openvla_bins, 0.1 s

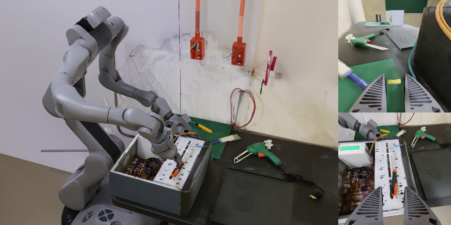R 15 205 1601, 23 48 85, 89 26 -39, 58. L 174 200 2025, 69 71 -15, -61 45 -65, 49. Camera 1325, 0 -83 -56

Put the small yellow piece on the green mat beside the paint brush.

128 128 128 128 128 128 128 128 128 128 128 127 129 72
